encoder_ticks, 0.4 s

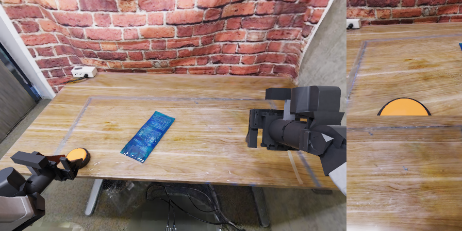R joints -1 73 72 -42 0 1, 336 -256 212, 72 -1 -69, -3 -100 -1, 74. L joints 43 101 25 59 51 14, 346 397 45, 97 -17 -19, -17 -98 0, 74. Camera 51 -4 616, 69 2 -73, 3 -100 0
2038,2883,2862,1568,2048,2054,74,2537,3201,2332,2717,2631,2207,74

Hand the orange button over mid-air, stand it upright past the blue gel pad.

2038,2883,2862,1568,2048,2054,74,2537,3250,2327,2771,2631,2205,74
